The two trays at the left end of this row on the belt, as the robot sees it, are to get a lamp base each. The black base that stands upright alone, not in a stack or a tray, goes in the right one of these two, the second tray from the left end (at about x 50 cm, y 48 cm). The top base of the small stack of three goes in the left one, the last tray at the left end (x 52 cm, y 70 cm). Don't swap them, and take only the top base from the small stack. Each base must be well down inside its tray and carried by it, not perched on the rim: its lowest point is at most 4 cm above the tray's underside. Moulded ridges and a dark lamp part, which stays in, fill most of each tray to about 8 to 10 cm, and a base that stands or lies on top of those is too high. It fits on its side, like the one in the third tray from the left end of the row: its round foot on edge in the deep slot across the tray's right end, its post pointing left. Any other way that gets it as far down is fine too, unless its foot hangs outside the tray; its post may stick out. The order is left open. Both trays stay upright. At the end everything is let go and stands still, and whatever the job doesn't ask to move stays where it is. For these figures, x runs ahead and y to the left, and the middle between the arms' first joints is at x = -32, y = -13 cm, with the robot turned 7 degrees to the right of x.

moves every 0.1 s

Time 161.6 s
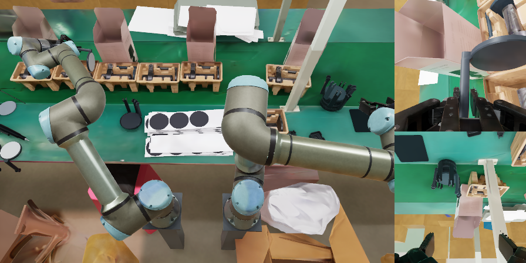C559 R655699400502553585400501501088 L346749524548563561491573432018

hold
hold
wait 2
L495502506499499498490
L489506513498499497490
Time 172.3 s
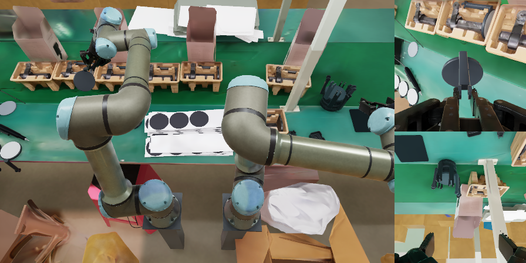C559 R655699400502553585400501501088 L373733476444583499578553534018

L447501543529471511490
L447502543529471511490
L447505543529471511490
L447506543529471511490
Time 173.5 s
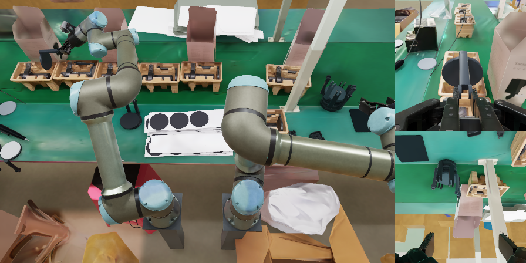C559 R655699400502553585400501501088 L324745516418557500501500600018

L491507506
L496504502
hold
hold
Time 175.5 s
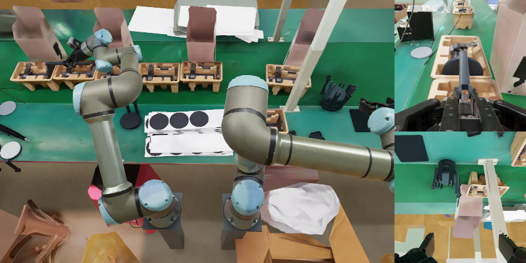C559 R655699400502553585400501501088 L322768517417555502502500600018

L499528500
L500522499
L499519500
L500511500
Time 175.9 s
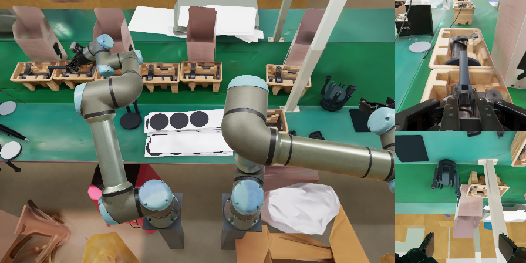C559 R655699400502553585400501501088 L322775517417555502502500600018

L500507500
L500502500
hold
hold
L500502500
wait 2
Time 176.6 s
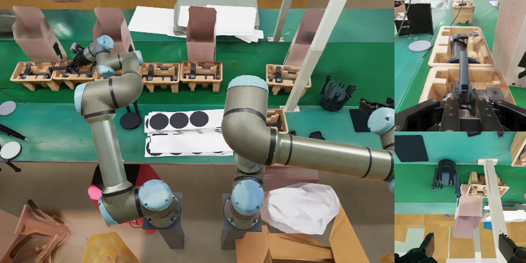C559 R655699400502553585400501501088 L322776517417555501502500600018

hold
hold
hold
L500500500500500500514
L500500500500500500514
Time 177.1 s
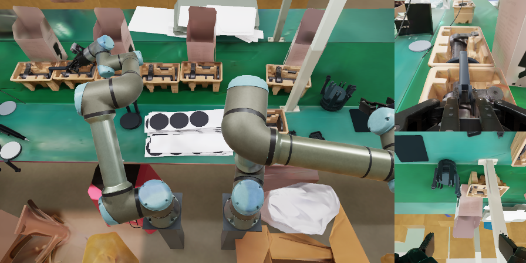C559 R655699400502553585400501501088 L322776517417555501502500600021

L500499500500500500514
L501499500500500500508
hold
hold
L505491500
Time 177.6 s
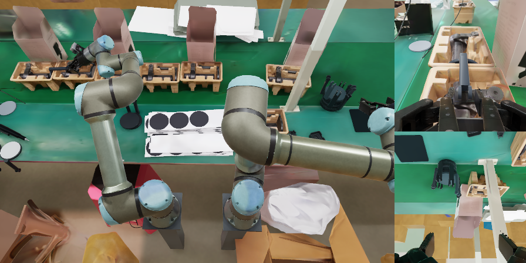C559 R655699400502553585400501501088 L322776516417555501502501600031

L509483499
L515470491
L517463482
L520457472500500500540
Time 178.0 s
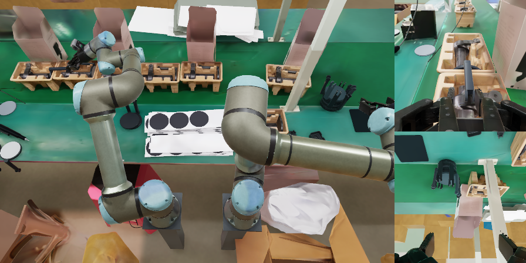C559 R655699400502553585400501501088 L327766512417555501502501600032

L520455468500500500540
L519460470500500500540
L516464474500500500540
L511475482500500500532
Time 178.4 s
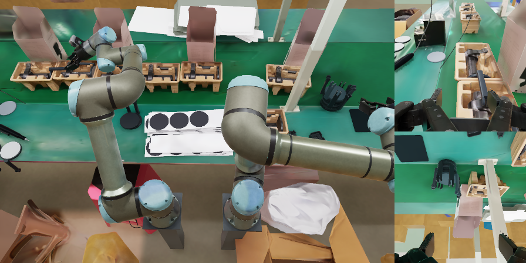C559 R655699400502553585400501501088 L333752502417555501502501600072

L508481486501500500521
L504491494501500500509
L502495497
hold
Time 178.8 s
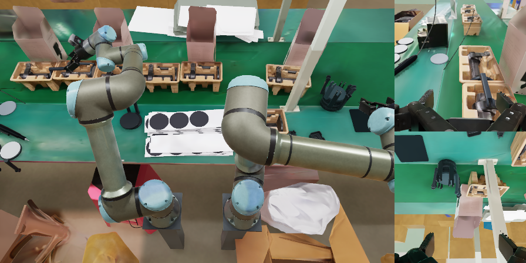C559 R655699400502553585400501501088 L334749500417555501502500600087

hold
hold
hold
hold
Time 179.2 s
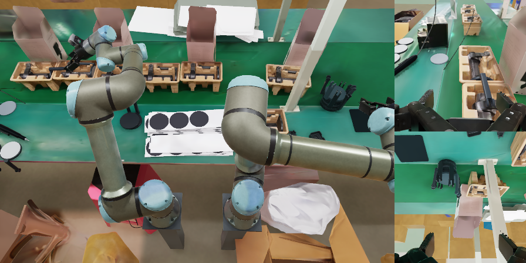C559 R655699400502553585400501501088 L334749500417555501502500600087

hold
hold
hold
hold
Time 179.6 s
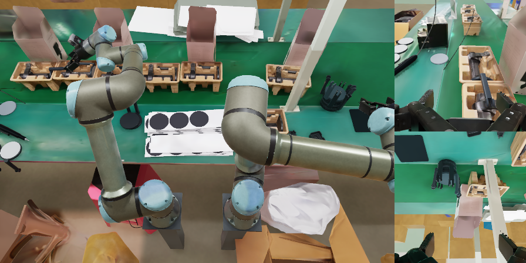C559 R655699400502553585400501501088 L334749500417555501502500600087

hold
hold
hold
hold
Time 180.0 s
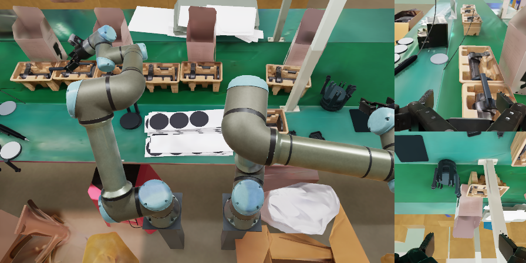C559 R655699400502553585400501501088 L334749500417555501502500600087

done
